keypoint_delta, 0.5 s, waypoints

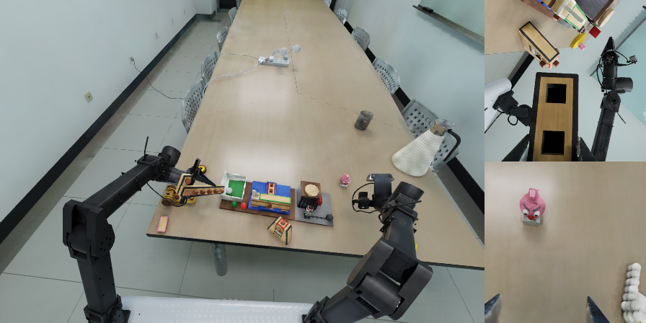R 498 670 438, 21 66 72, 98 -15 -15, 57. L -100 624 436, 92 37 -12, 38 -75 54, 31. Camera 820, 1 74 67, 100 -2 0

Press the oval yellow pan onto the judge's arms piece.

R580490379533538460513561385 L500500500488524483512477517
